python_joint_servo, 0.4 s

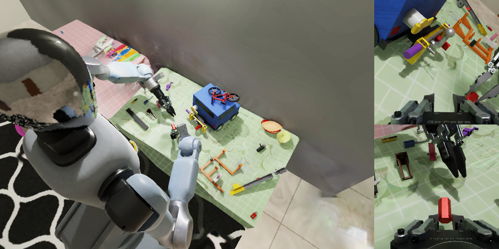R joints -53 78 -1 94 -10 -34 -39, 436 104 51, 34 69 -64, 90 -44 -1, 19. L joints 1 -49 62 -44 -65 9 73, 499 170 65, -8 -84 -53, -79 -27 55, 27. Camera -15 -393 1122, 41 36 -84, 67 -75 0
right.servo_j([-0.934, 1.355, -0.025, 1.641, -0.178, -0.595, -0.687])
right.gripper.move(0.019)
left.servo_j([0.015, -0.859, 1.088, -0.762, -1.128, 0.165, 1.283])
left.gripper.move(0.027)

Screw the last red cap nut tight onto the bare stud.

right.servo_j([-0.902, 1.315, -0.035, 1.625, -0.116, -0.567, -0.674])
right.gripper.move(0.000)
left.servo_j([0.017, -0.859, 1.085, -0.762, -1.130, 0.165, 1.282])
